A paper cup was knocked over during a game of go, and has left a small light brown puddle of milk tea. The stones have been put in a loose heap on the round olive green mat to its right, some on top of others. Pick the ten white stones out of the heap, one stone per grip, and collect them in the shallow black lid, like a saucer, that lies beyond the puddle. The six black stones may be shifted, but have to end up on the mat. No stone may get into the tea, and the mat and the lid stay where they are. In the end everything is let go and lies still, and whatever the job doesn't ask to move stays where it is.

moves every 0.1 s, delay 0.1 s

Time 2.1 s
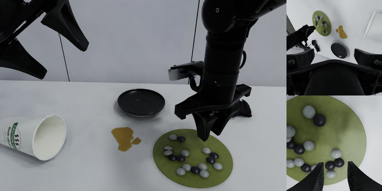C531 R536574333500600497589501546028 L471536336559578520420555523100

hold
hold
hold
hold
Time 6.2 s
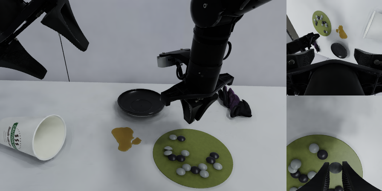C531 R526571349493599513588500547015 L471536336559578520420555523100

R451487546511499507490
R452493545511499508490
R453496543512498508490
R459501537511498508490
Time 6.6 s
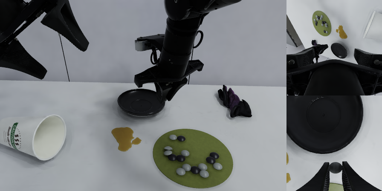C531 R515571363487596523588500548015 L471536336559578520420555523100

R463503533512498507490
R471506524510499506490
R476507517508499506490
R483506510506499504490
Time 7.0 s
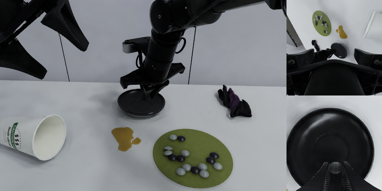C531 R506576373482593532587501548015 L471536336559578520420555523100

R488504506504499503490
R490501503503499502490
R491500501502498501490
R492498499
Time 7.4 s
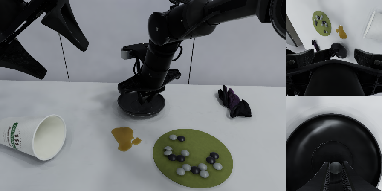C531 R505581375480591535587501549015 L471536336559578520420555523100

R493496499
R493494499
R493493499
R493493499
R493493499
R493493499
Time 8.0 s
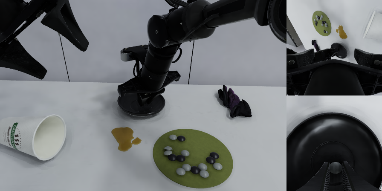C531 R504581375480592535587501549015 L471536336559578520420555523100

R495494500
R497494501
R499494502
R499495502
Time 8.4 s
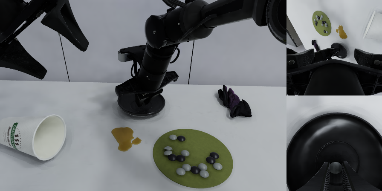C531 R503581374479591535587501550015 L471536336559578520420555523100

R499495502
R500496502
R500497501
hold
hold
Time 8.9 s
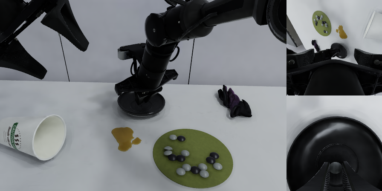C531 R503580375479591536587501550015 L471536336559578520420555523100

hold
hold
R501500499500500500514
R500499499500500500514
R503491495499500499510
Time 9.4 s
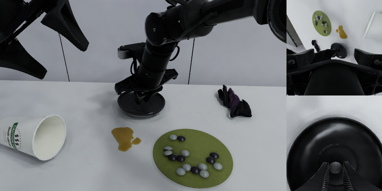C531 R503580375478591536587501550021 L471536336559578520420555523100

R506485491497500498500
R517481476494500496500
R527481462491500495500
R537487448490499494500
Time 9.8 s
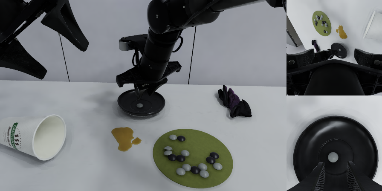C531 R506572370481593533587501549027 L471536336559578520420555523100

R543493441489499494500
R546500437489499494500
R547503438490500495500
R545506440491500495500
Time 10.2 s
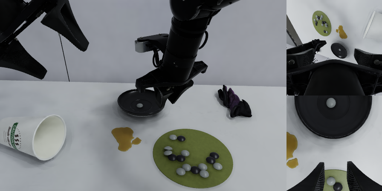C531 R518568352487597522586500551027 L471536336559578520420555523100

R542508442491500495500
R537510449491500496500
R533511455491500495500
R527512464491500495500
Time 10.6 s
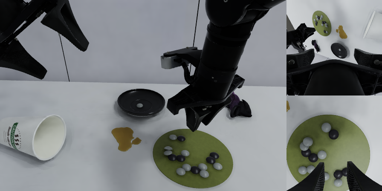C531 R531569333492599513585500552027 L471536336559578520420555523100

R522512469490500495500
R519513474490500495500
R517514477490500495500
R512515482491501495500
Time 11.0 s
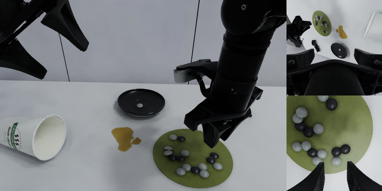C531 R537571325496600505585500553027 L471536336559578520420555523100

R509516488492501496500
R506514491494501497500
R505512492495501498500
R504509494496501498500
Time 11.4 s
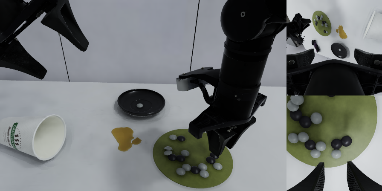C531 R539573323499600501585501553027 L471536336559578520420555523100

R504509494496501498500
R504509494496501499500
R504508495497501499500
R503506496497501499500
R502505496
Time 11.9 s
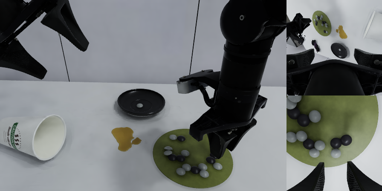C531 R539574322500600499585501553027 L471536336559578520420555523100

R502503496
R501501498
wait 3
R500506500
R501511501
R501517501
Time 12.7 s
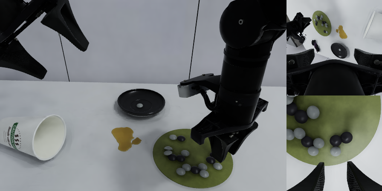C531 R540576321501600496585501552027 L471536336559578520420555523100

R500520502
R498518504
R498515504
R498510504
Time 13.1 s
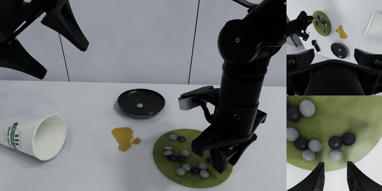C531 R541582320501600495585501552027 L471536336559578520420555523100

R498508504
R498504504
R498502504
R499501504
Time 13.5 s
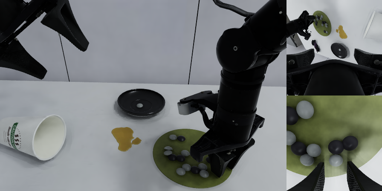C531 R541584320501600496585502552027 L471536336559578520420555523100

R499501504
R499501504
R499501503
R499500502
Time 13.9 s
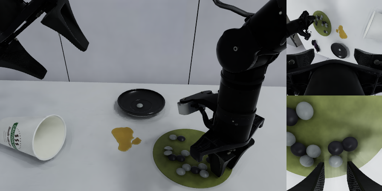C531 R541584320501600496585502552027 L471536336559578520420555523100

R499501502
R499501502
R499500502
R499500502501500500482
R499500502501500500482
R498500501501500501490
R496500499500499501495
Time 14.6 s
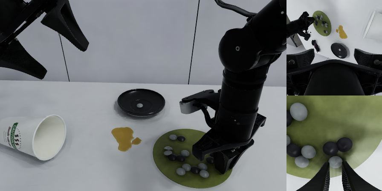C531 R542584321501600497586501552014 L471536336559578520420555523100

R496500499500499501495
R496500499500500501495
R496494499500500500505
R497487500
R497477499
R499467501
R501470501
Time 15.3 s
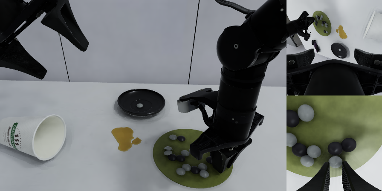C531 R540582321500600497585501553014 L471536336559578520420555523100

R502480500
R503488499
R502491499
R502491500
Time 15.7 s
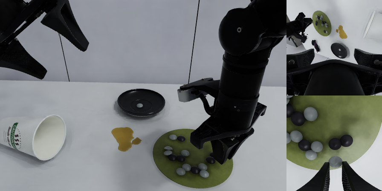C531 R540578322500600498585501552014 L471536336559578520420555523100

R502491500
R502493500
R502495500
R501498501
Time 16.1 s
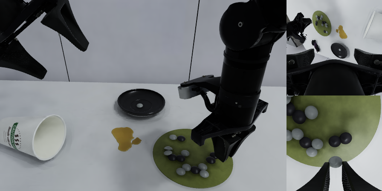C531 R540576321501600497585501552014 L471536336559578520420555523100

hold
hold
hold
hold
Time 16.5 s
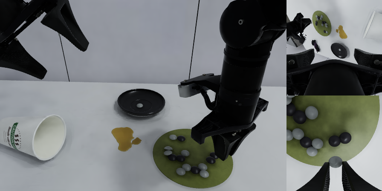C531 R540576322501600497585501552014 L471536336559578520420555523100

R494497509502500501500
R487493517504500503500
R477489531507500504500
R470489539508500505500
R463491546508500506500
